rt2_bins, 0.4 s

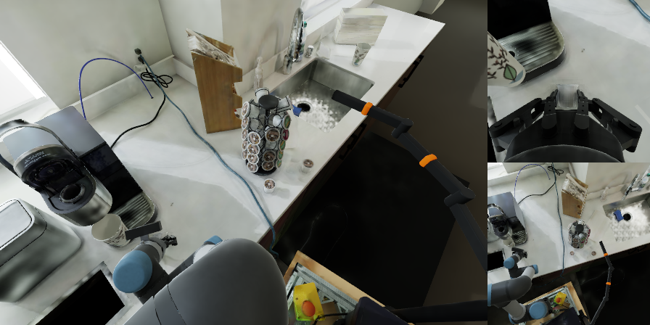R 510 -18 37, 40 -30 -86, -60 -80 0, 36. Camera 151 1 817, 33 -47 -82, -81 -58 0

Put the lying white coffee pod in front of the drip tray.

0 128 129 128 128 128 128 255
